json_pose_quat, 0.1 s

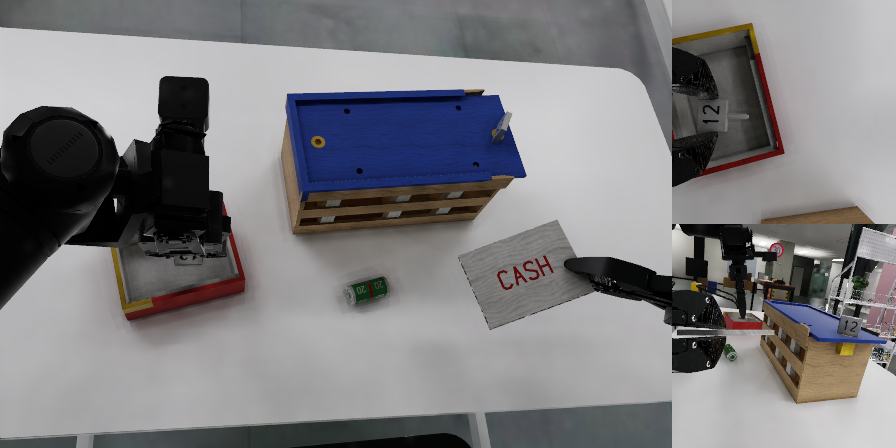R 376 -221 137, 44 86 -26, 7 -32 -94, 6. L 444 245 58, 19 -1 -98, -4 -100 0, 33. Camera 151 209 735, 43 -20 -88, -10 -98 17
{"right": {"position": [0.376, -0.221, 0.137], "rotation": [0.573, -0.788, 0.102, -0.203], "gripper": 0.006}, "left": {"position": [0.444, 0.245, 0.058], "rotation": [0.001, 0.995, -0.021, 0.095], "gripper": 0.033}}

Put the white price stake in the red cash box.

{"right": {"position": [0.376, -0.221, 0.136], "gripper": 0.000}, "left": {"position": [0.442, 0.245, 0.045], "rotation": [0.001, 0.996, -0.022, 0.091], "gripper": 0.020}}
